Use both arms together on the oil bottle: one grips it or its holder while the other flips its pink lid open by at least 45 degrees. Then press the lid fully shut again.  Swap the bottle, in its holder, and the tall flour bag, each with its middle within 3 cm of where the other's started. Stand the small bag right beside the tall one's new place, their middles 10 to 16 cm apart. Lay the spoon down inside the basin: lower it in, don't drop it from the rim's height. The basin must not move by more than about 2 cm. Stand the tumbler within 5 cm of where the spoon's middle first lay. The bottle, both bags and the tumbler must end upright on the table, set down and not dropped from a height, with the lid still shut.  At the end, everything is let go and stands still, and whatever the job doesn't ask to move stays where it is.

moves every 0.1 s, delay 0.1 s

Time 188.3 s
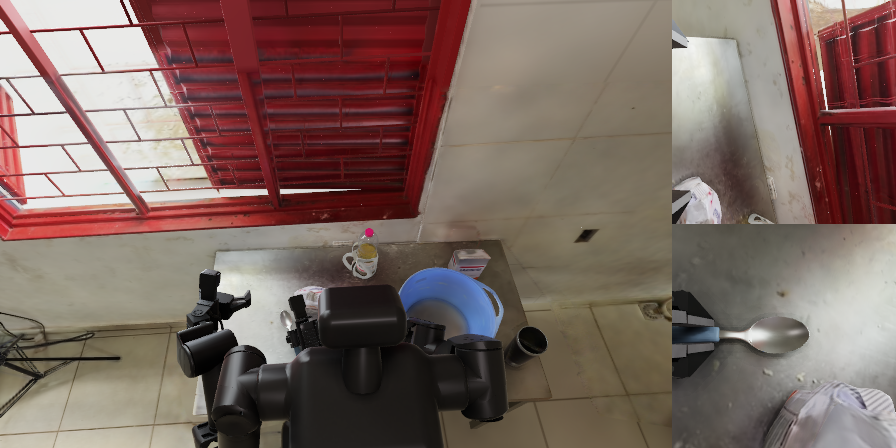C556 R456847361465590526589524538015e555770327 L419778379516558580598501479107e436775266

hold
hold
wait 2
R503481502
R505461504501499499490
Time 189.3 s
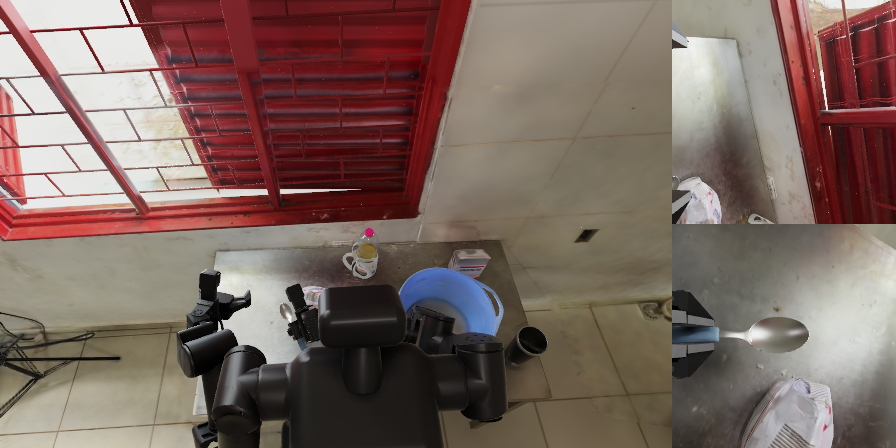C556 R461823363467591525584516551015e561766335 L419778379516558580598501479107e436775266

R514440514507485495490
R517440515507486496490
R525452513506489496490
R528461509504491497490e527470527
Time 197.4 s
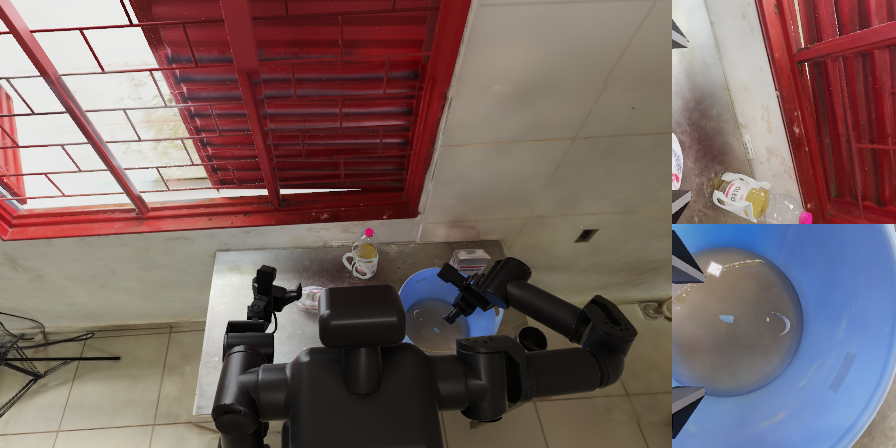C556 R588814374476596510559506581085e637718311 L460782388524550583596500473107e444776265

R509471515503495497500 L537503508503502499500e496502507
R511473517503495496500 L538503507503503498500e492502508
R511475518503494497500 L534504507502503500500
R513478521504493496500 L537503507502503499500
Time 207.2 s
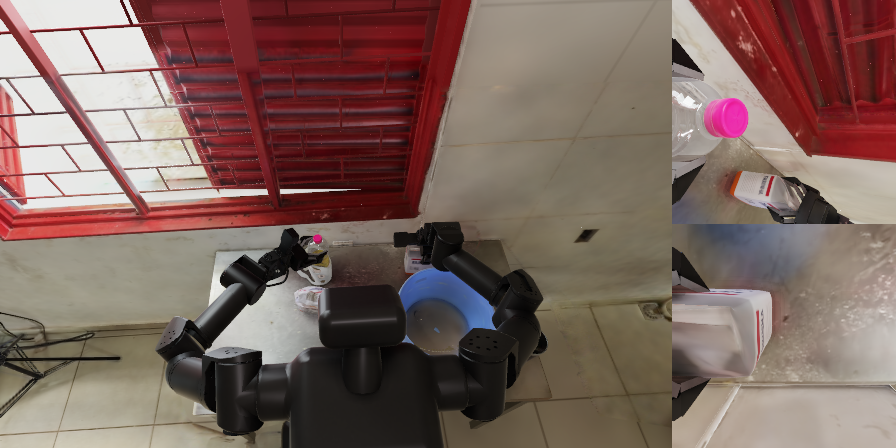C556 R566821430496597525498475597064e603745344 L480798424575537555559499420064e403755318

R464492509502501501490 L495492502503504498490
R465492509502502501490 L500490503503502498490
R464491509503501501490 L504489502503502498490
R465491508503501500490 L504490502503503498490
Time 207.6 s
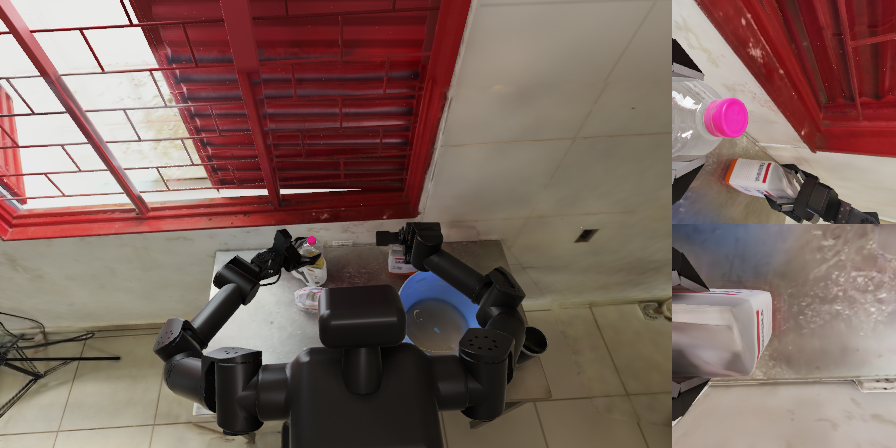C556 R554821430496597525500475597064e595747347 L478799424576537554558499419064e403754318

R465491507 L504492502503502498490
R464490507503501501490 L504494502502502498490
R465490507503501501490 L505496501502502498490
R465491506503501500490 L506497501
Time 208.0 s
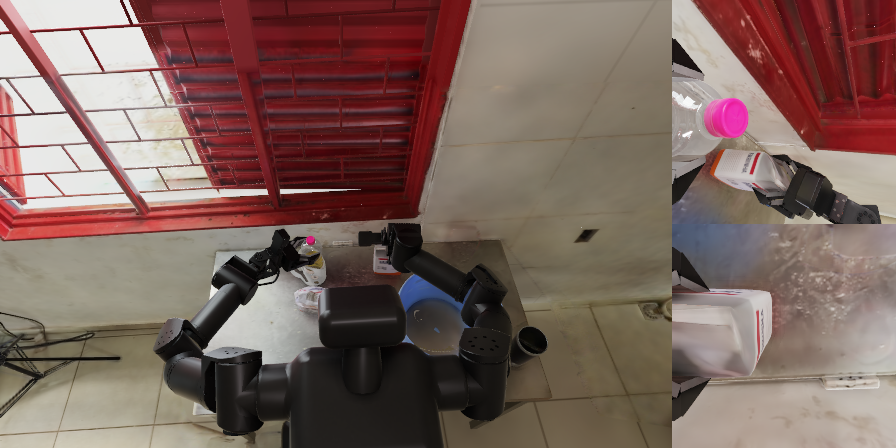C556 R540821430497597525501475597064e586749350 L477799424577536553557500418064e403754318

R465491506 L506499500
R467491506502501501490 L505500499
R479491507 L505501499
R484494507 L505500499
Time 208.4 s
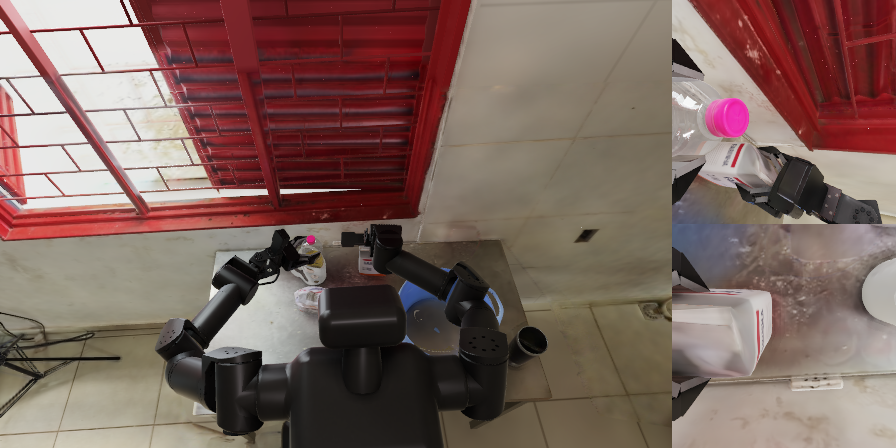C556 R527820429496597525502475597064e577750352 L477799425577534553557500418064e404755319

R486497507503502500490 L505500498
R484497506503501500490 L504500498
R486497506 L504500498
R492496506 L504500498
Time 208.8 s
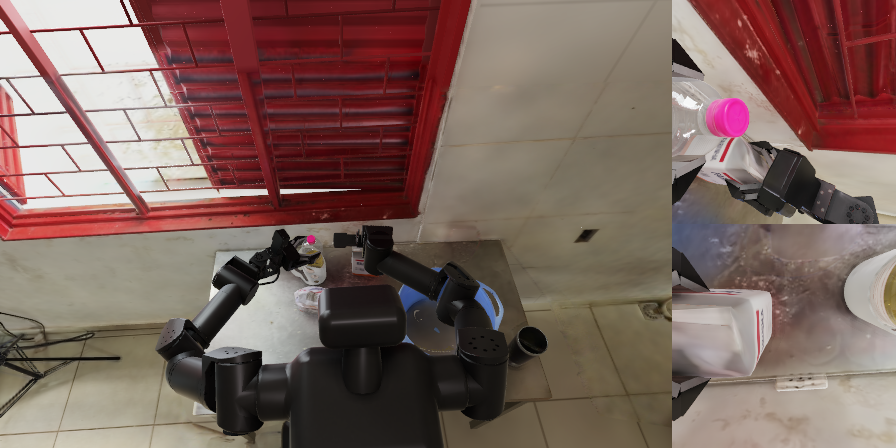C556 R522822429497597526503474597064e572750352 L477799425577534553557500418064e404755319

R496497506 L504500498
R498498507 L504500498
R498499506 L504500498
R498499506 L504500498
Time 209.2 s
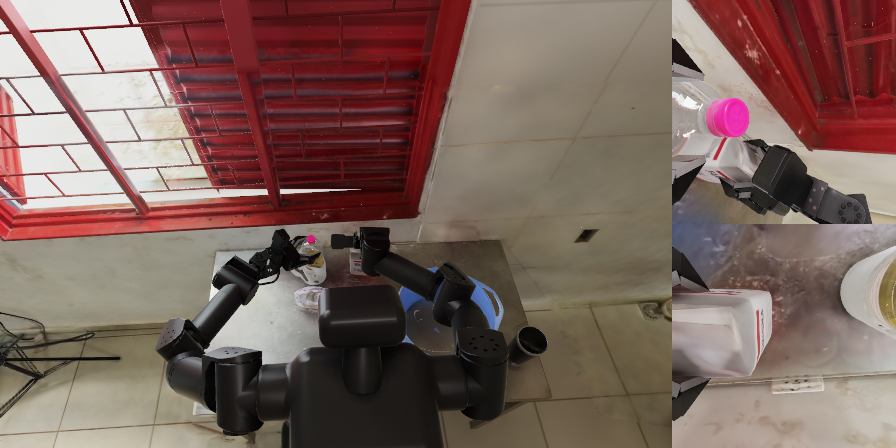C556 R521824429498596526503474596064e570751352 L477799425577534553557500418064e404755319

R498499506 L504500498
R498500504 L504500498
R498501503 L504500498
R499500503 L504500498
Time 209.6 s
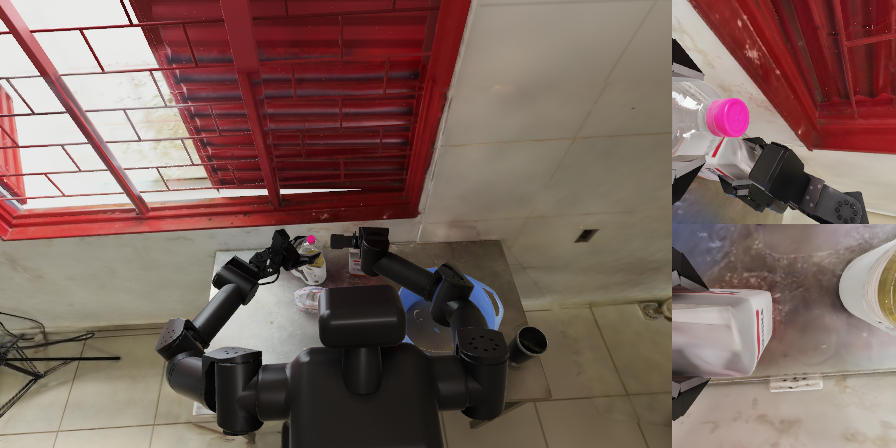C556 R520824430497596528503473596064e569751352 L477799425577534553557500418064e404755319

R499500502 L504500498
L504500498
L504500498
L504500498
L504500498
L504500498
L504500498
L504500498
L504500498
L504500498
L504500498
L504500498
R500499502501500500522 L504500498500501500529
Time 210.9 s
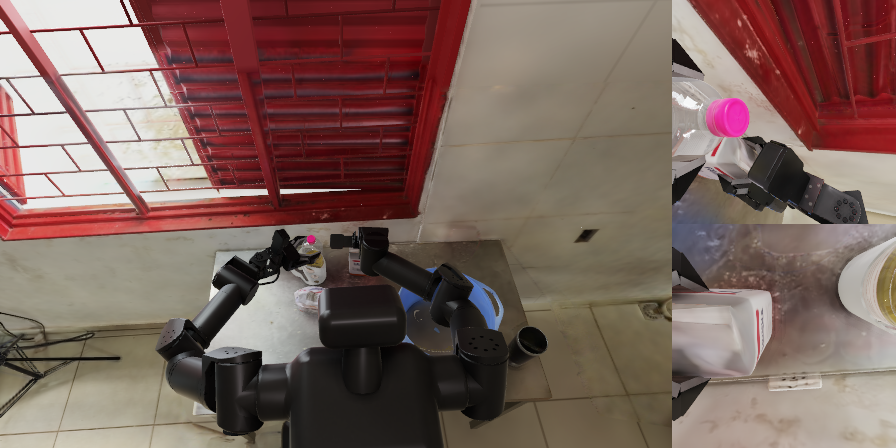C556 R520824430497596528504472596064e569751352 L478799425577534553556500417064e404755319

R500499502501500500522 L504500498500501500529
R500499501500500500518 L504499499500500499524
R500499501500501500505 L502496501501500499507
R501499502 L501496501
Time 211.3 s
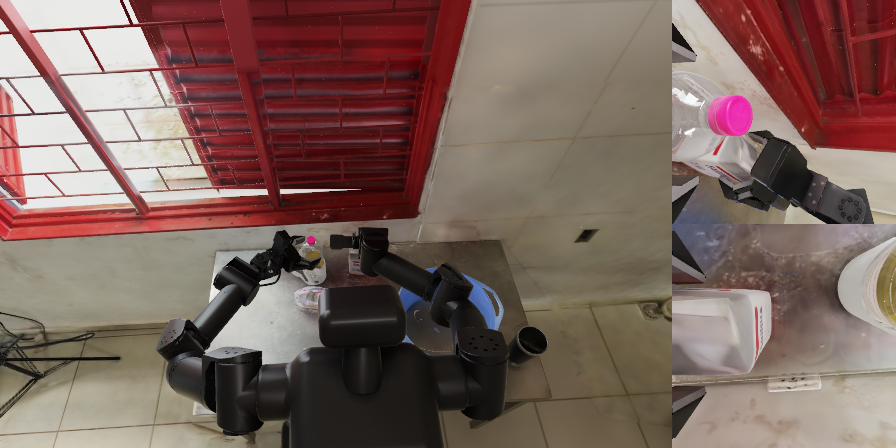C556 R520824430497596528504473596084e568751352 L478800424578535553556500417092e404755319

R501498502 L501497501
R501499501 L501497501
R501485497 L491492494
R501472492 L480488488
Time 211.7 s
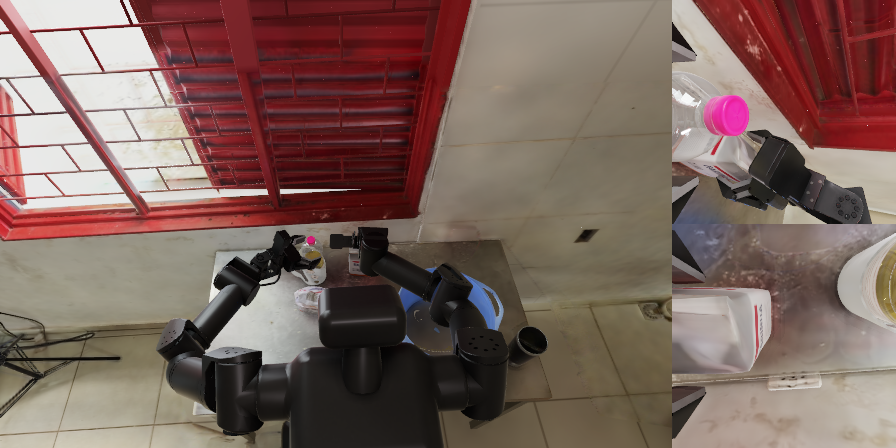C556 R521822429498596527505473596084e570750352 L478798423578534552556500417092e402754317

R500465492 L474485486498498504500
R500466491 L478482486495497506500
R499466491501500501500 L487476490493495509500
R498466491501500502500 L492475495491494512500
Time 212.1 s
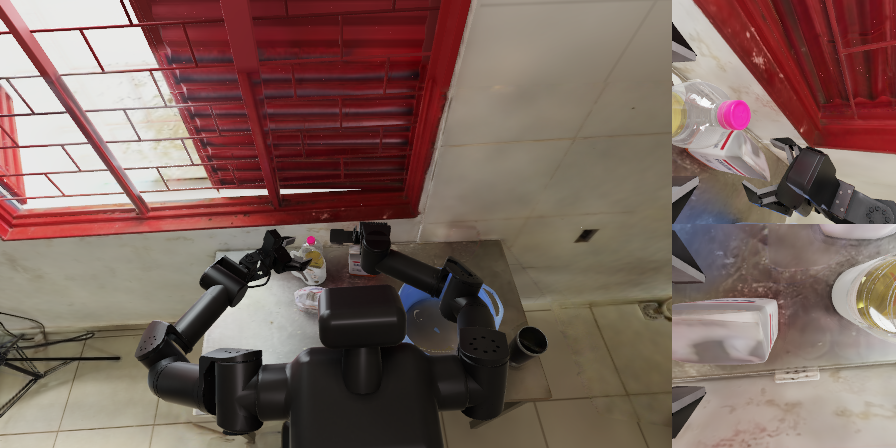C556 R520808425497596528505473596084e576748353 L469792418572545554561498421092e394747314

R491475491503502509500 L499469498491495513500
R485483492504505515500 L500469501492494513500
R483494488502507518500 L502468502492494513500e508492524
R482499490503507518500 L502469503492494512500e516496530
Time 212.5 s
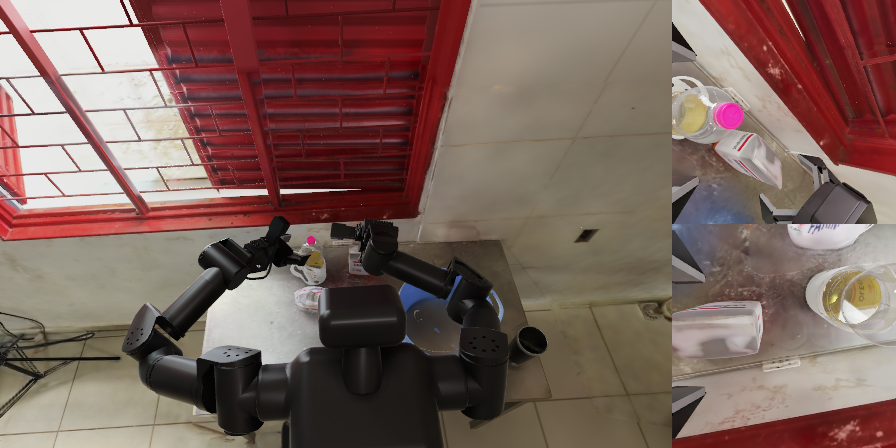C556 R515799423482592533516469594084e579751350 L468783416556566550569497427092e393740320

R481502490502507518500 L505469504494495510500
R480503489502506519500 L504473504494495509500
R480502490503506519500 L503483504497497505500
R481502489502507519500 L502491505
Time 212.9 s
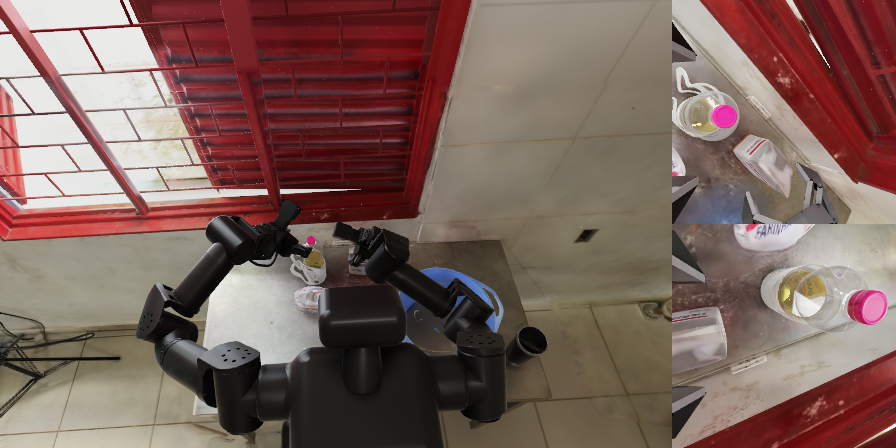C556 R508799420462583541532471590084e578762339 L470774417544577547573499432092e398738330

R480501489502507519500 L499499502e495492501
R481501490502507519500 Le494490500
R482501490502507519500 L496500501
R482500490502507519500 L498501501
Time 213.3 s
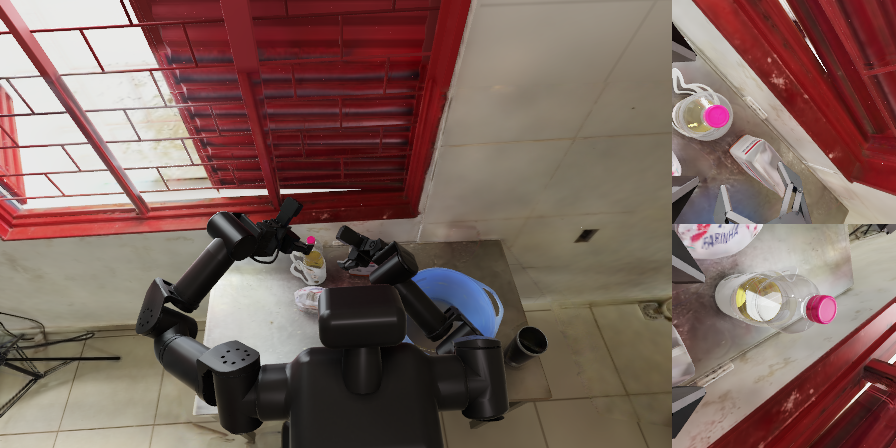C556 R499797417445568549548478585084e574771325 L470774417544577547573500432092e398736331

R482500490502507519500e492513468
R483500490502507518500e496510472
R493502494501504509500
R492502494500503508500 Le495492499
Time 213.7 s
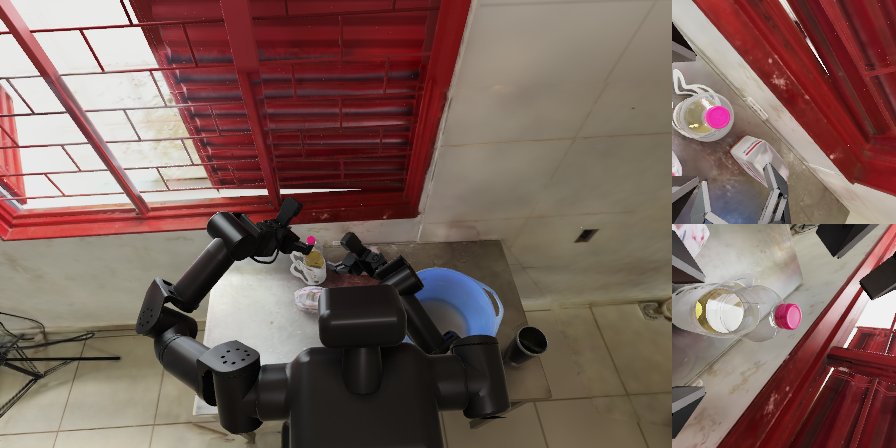C556 R493797414436553556559487580084e570776314 L470774417544577547573499432092e398736331

R490498496502504511500 Le494491499
R490501494501503510500e504503488 L497499501
R494503495500502507500e512500496
R496502497501502504500
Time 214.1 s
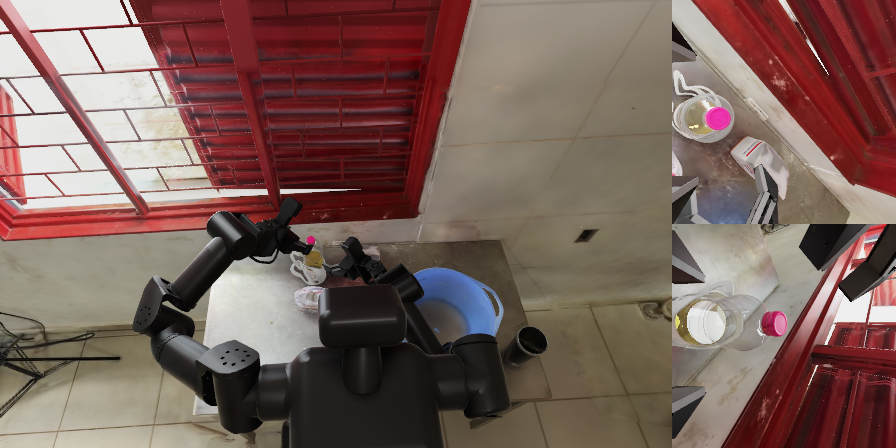C556 R489795413432542560564494576084e570777309 L469774417543577547573500432092e397734331

R495501497500502505500
R493502495500501506500e507500498
R495501497500502505500e512499501
R496502497501501503500
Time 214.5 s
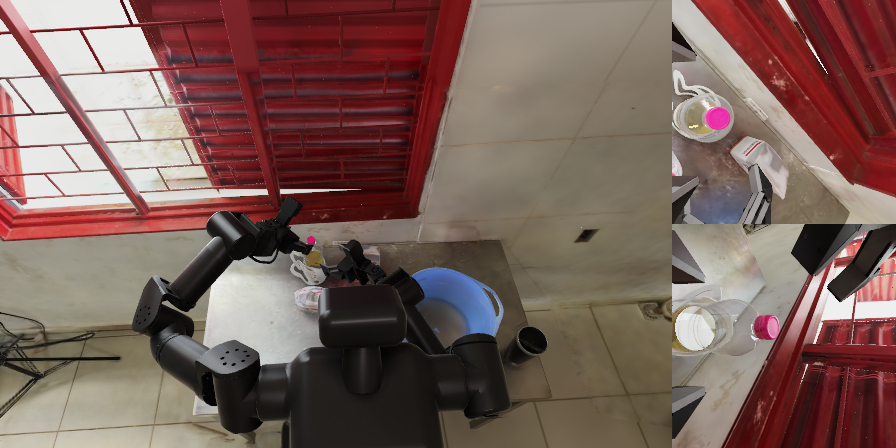C556 R487794413431536563567498574084e572778307 L469774417544577547573500432092e397734331

R495500497501501504500
R497503497 Le497495499
R499502498e506499503 Le497495499
Re507498504
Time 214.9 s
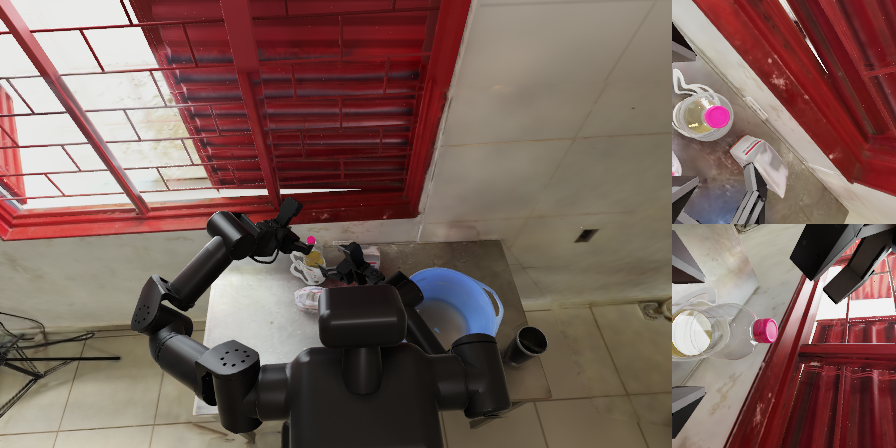C556 R486794412431533564568501573084e573778307 L469774417544577547573500432092e396733331

hold
hold
hold
hold
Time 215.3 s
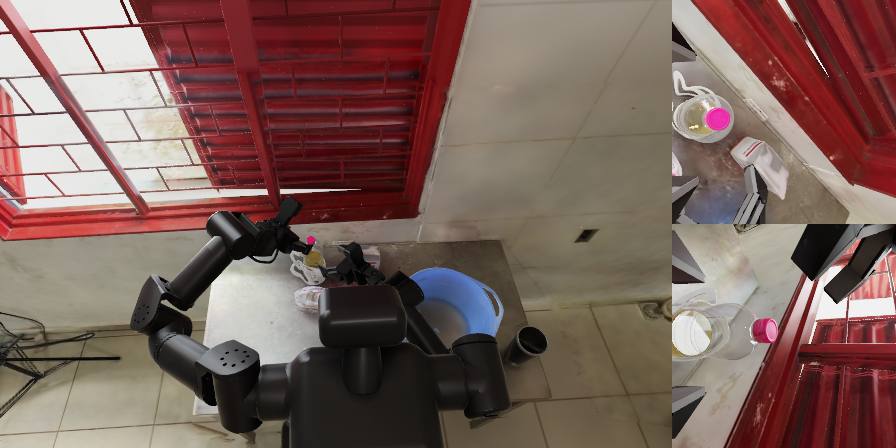C556 R486794412431533564568500574084e574777308 L469774417544577547573500432092e396733331

hold
hold
hold
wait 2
R490505508500500500515 L505510505500500500463
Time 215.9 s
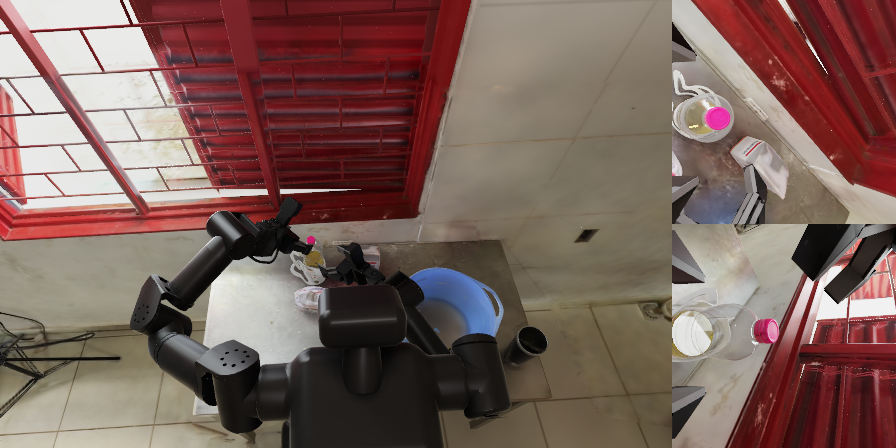C556 R486795412431534564568500574084e573777309 L469774417544577547573500432092e397733332

R481509516500500500515 L509519510500500500463
R477509518500500500511 L513522508499501499473
R481507516e496493526 L511519507499501499492
R484506513e502492525 L509516506
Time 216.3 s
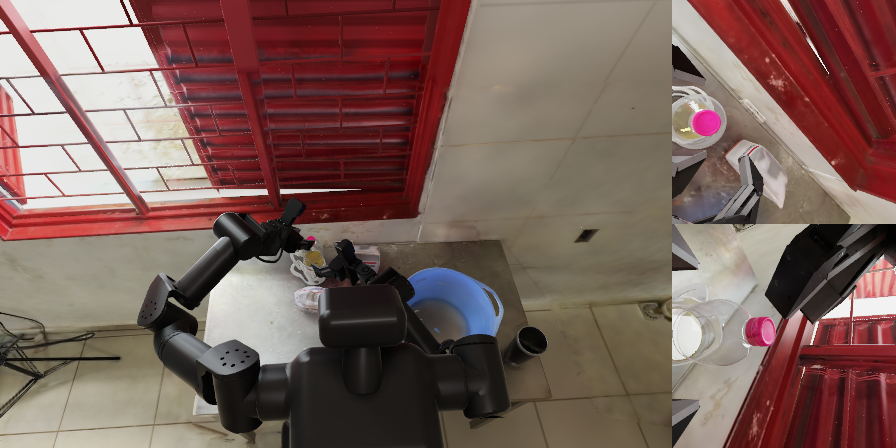C556 R478798418431533564568502573100e569776314 L472781422544576547573500432055e399735334

R493504509 L506510502
R493502506 L505508501
R492503506 L505507503
R491503506e503493516 L506508502
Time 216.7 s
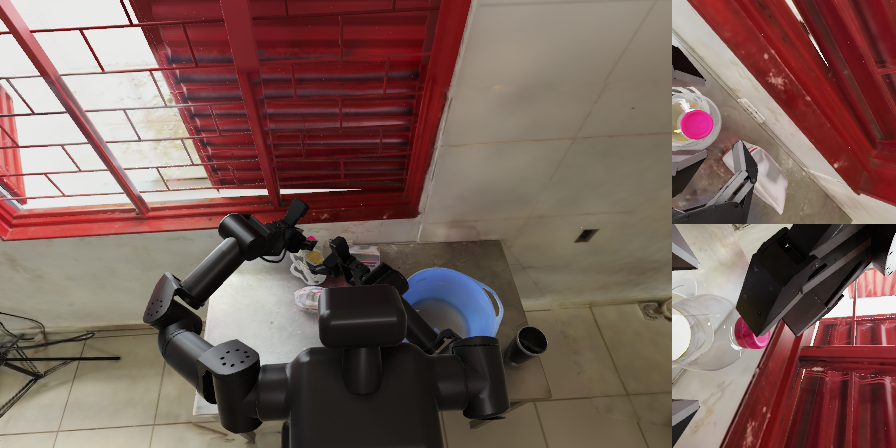C556 R475800421431534564568500573100e569774320 L474784423544577547573500432055e401736335

R493502505e507493517 L505506502
R496502505 L504505501
R496502504 L504505501
R495502503 L504505501
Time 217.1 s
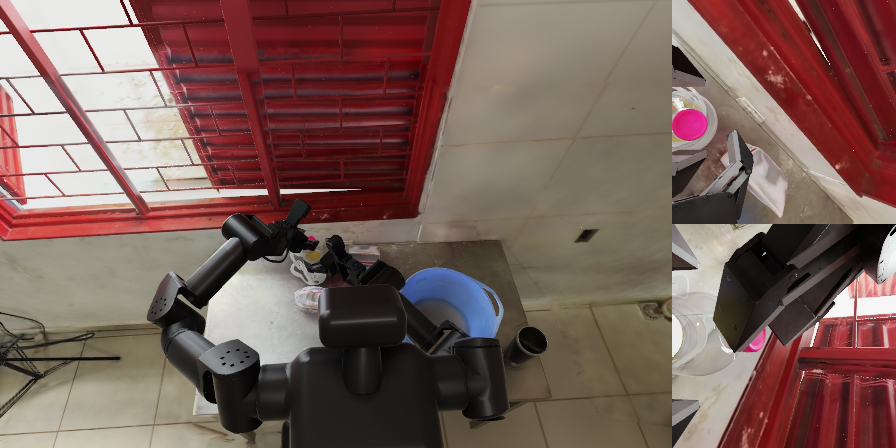C556 R473801423431534564568500573100e569772325 L475786425544577547573500432055e403737336

R495501503e504494511 L504505501
R495501503e505493513 L504505501
R499501503 L503503500
L502501499
